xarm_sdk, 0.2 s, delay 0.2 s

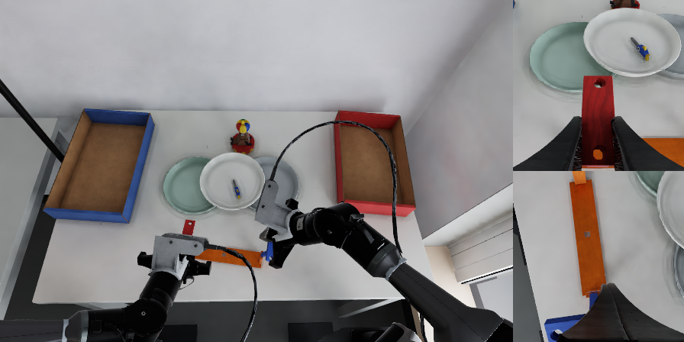R 214 -43 158, 11 48 -87, 96 -28 -4, 0. L 203 135 145, 79 -11 -60, -13 -99 1, 24. Camera -3 1 850, 48 -3 -87, 1 -100 3
right.set_servo_cartesian([214.3, -43.5, 158.2, -177.5, -29.6, 72.4])
right.set_gripper_position(0)
left.set_servo_cartesian([202.8, 134.7, 144.9, 179.0, -53.1, -6.4])
left.set_gripper_position(214)

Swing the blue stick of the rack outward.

right.set_servo_cartesian([212.2, -75.7, 156.1, -179.5, -28.0, 70.7])
left.set_servo_cartesian([201.8, 135.5, 143.0, 179.5, -52.7, -6.9])
left.set_gripper_position(0)
